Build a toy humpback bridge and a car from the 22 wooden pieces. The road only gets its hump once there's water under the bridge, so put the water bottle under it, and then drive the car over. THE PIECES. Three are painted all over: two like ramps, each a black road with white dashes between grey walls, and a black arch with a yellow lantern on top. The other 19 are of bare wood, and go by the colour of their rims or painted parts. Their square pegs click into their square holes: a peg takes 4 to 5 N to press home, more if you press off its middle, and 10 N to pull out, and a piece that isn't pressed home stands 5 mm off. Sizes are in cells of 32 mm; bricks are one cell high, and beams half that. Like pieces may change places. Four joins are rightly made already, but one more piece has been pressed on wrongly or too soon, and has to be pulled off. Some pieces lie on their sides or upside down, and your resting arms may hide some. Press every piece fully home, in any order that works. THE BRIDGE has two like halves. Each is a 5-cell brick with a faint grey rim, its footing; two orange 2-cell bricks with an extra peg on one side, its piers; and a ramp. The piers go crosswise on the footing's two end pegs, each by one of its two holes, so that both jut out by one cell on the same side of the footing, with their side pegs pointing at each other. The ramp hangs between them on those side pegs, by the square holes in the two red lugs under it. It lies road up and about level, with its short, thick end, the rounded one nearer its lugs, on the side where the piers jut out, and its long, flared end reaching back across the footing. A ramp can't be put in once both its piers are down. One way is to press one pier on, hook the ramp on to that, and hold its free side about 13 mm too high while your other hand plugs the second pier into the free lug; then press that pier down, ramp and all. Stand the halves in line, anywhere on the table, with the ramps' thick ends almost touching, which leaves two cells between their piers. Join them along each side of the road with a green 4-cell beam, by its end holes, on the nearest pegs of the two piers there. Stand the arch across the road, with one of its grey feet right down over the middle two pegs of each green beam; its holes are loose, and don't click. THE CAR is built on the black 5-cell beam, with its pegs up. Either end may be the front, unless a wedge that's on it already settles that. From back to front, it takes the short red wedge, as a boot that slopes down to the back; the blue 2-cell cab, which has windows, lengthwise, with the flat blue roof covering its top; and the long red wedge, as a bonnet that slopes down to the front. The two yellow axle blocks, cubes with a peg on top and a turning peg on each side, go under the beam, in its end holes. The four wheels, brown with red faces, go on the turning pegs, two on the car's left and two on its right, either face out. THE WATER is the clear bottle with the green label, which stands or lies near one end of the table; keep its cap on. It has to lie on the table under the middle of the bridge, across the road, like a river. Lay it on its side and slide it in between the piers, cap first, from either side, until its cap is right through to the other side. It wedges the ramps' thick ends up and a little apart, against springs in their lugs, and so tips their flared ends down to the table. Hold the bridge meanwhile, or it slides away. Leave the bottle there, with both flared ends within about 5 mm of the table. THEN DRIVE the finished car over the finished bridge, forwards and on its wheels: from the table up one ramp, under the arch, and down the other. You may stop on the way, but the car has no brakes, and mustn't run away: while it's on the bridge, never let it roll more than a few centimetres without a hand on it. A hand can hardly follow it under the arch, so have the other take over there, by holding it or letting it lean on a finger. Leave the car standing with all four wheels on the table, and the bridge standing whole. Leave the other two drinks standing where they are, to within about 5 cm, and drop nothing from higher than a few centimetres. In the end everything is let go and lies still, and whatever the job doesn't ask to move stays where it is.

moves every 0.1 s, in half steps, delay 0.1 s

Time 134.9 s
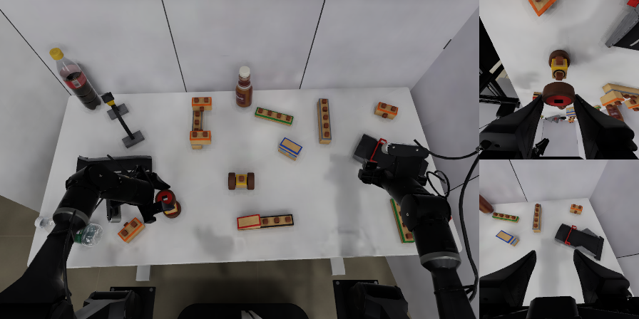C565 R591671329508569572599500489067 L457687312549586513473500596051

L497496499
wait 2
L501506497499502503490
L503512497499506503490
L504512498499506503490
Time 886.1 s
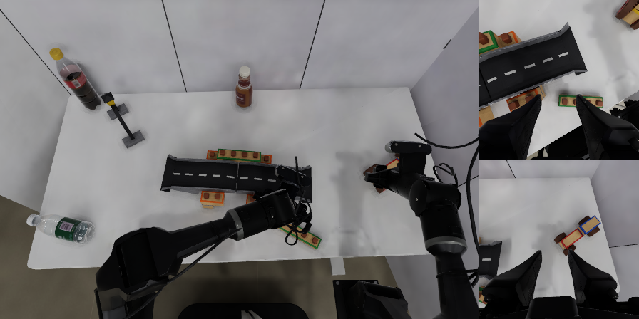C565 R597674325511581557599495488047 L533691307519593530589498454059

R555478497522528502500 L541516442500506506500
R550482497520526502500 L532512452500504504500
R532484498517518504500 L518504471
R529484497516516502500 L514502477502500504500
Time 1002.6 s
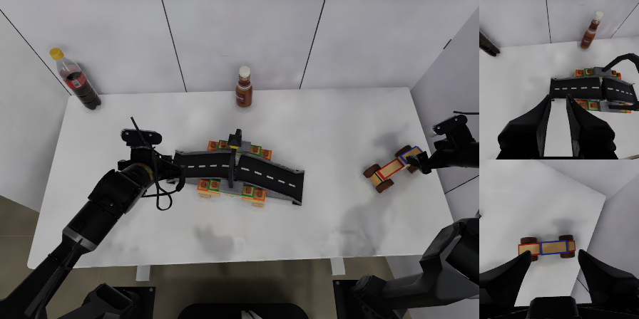C565 R626679341484586548590492544085 L455663330508576564599498489025

R499498503 L422510499508490499500
R499498503 L421510498509488501500
L420508494511488500500
L423506492511488500500
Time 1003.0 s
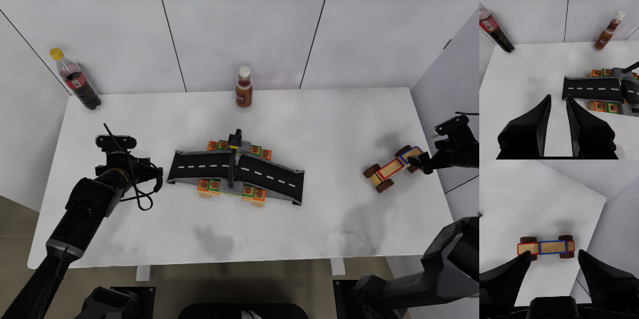C565 R626679341483586548589493545085 L441666329503575566600500496025

R499498503 L453502495509494501500
R499498503 L464500495509494501500
L465498495509492501500
L460498492509492501500
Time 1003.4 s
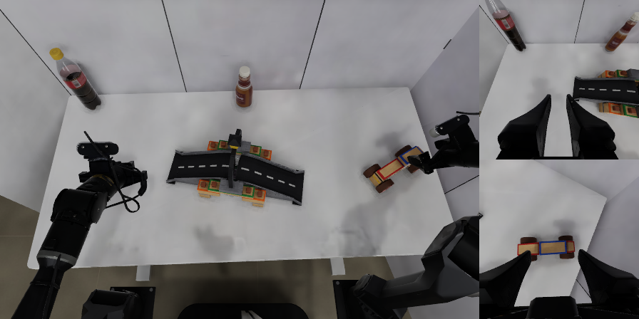C565 R626679342482586548589494545085 L431668328498573569600501502025

L465498495509492501500
L475496497508496499500
L481496497508496499500
L484496498506496500500
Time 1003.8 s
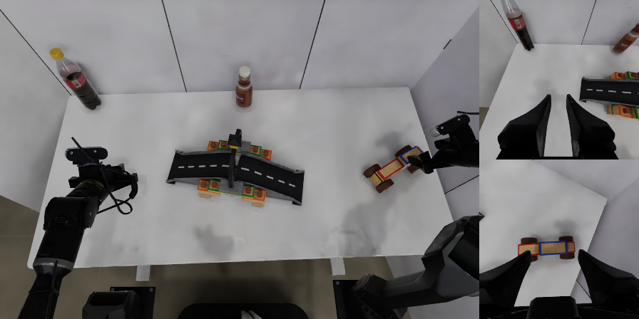C565 R626679342481586548589494545085 L426669326494571570600502506025

L484496498506496500500
L484496498507496501500
L484496498507496501500
L484494498506496500500
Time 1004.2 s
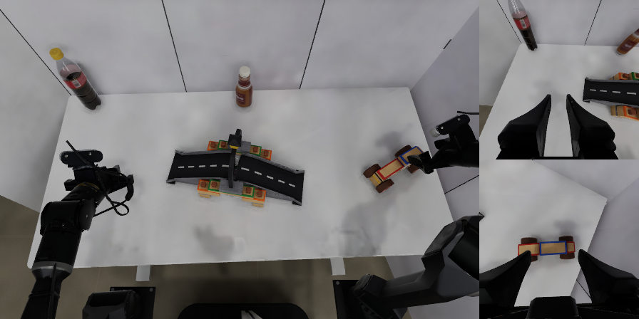C565 R626679342481586548589494545085 L423669325492570571600502508025

L489494500506498500500
L496494502
L501492502
L502492504
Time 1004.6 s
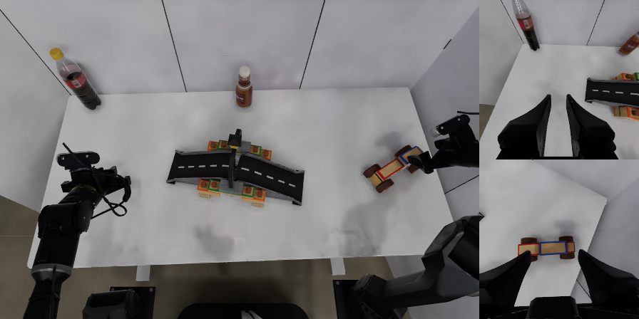C565 R626679342481586548589494545085 L421669325491570571600503509025

L500492504
L500492504
L500492504
L502492504
L502492504
L502492504
L499492503
L499494503
L500492504
R494516507498496505500 L502492504
R491530510496492510500 L502492504
R489532511494492511500 L502492504
R489530511497494508500 L499494503
